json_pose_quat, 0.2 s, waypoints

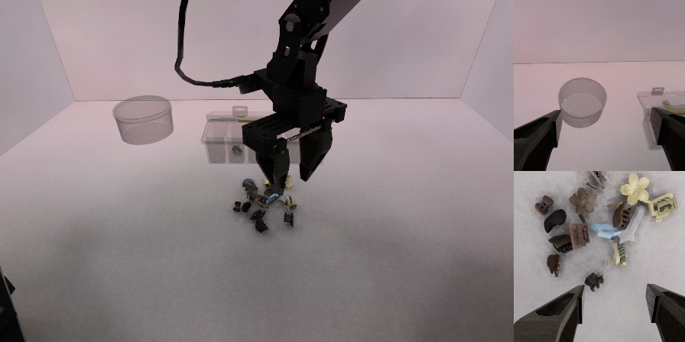R 249 -38 73, 0 0 -100, 64 -76 0, 46. L 270 268 335, 90 -12 -42, -9 -99 10, 69. Camera -101 11 337, 81 1 -59, 1 -100 -1
{"right": {"position": [0.249, -0.038, 0.073], "rotation": [0.000, -0.939, -0.343, 0.000], "gripper": 0.046}, "left": {"position": [0.270, 0.268, 0.335], "rotation": [0.064, 0.843, -0.012, 0.534], "gripper": 0.069}}

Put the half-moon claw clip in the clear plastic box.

{"right": {"position": [0.257, -0.031, 0.037], "rotation": [-0.001, -0.949, -0.315, 0.000], "gripper": 0.041}, "left": {"rotation": [0.064, 0.843, -0.013, 0.534]}}
